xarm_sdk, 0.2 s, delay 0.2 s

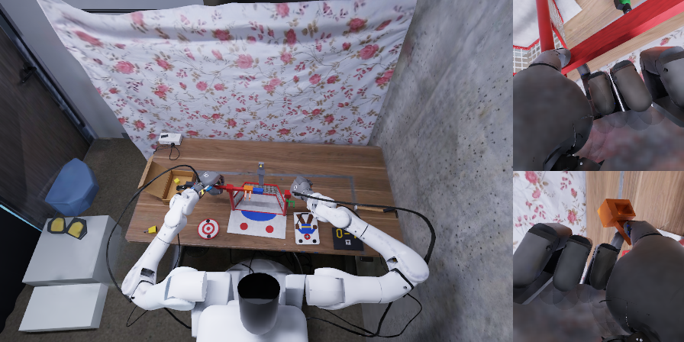R 490 -208 277, 48 -44 -76, -76 -64 -11, 5, tips -34 -154 230, -35 -167 231, -13 -139 139, 5 -144 129, 24 -149 124. L 527 187 235, 15 -26 -95, 99 8 13, 9, tips -50 159 220, -51 177 222, -25 148 130, -6 152 122, 13 163 111. Camera -184 -19 1426, 56 3 -82, 3 -100 -1
right.set_servo_cartesian([489.9, -208.1, 276.7, -171.5, -39.6, -55.6])
right.set_gripper_position(42)
right.move_thumb(-33.7, -154.2, 230.0)
right.move_index(-35.4, -167.5, 230.6)
right.move_middle(-12.9, -138.7, 139.4)
right.move_ring(4.9, -143.6, 129.3)
right.move_little(24.0, -148.7, 123.8)
left.set_servo_cartesian([526.8, 187.1, 235.4, 172.3, 15.8, 92.7])
left.set_gripper_position(78)
left.move_thumb(-49.9, 158.9, 219.8)
left.move_index(-51.5, 176.7, 222.0)
left.move_middle(-24.9, 147.8, 130.1)
left.move_ring(-5.6, 151.8, 121.9)
left.move_little(12.6, 162.6, 111.0)

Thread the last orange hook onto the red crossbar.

right.set_servo_cartesian([479.9, -95.2, 299.4, -165.9, -41.6, -32.1])
right.set_gripper_position(0)
right.move_thumb(-33.8, -154.0, 230.0)
right.move_index(-35.3, -167.4, 230.5)
left.set_servo_cartesian([526.7, 187.2, 235.4, 172.4, 15.8, 92.7])
left.set_gripper_position(0)
left.move_thumb(-50.2, 158.3, 220.1)
left.move_index(-51.1, 175.8, 221.7)
left.move_middle(-24.9, 147.9, 130.0)
